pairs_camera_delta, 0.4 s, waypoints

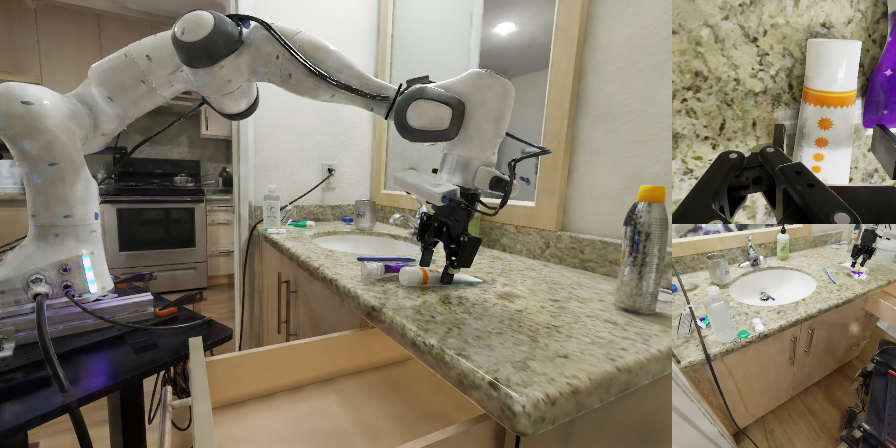R 185 90 622, -18 94 29, -32 -34 88, 66. Camera 192, 3 -99 -14

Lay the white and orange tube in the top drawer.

position x=+1 y=+2 z=+3 rotation rx=+0.2 ry=+0.7 rz=-0.8 grip=-55
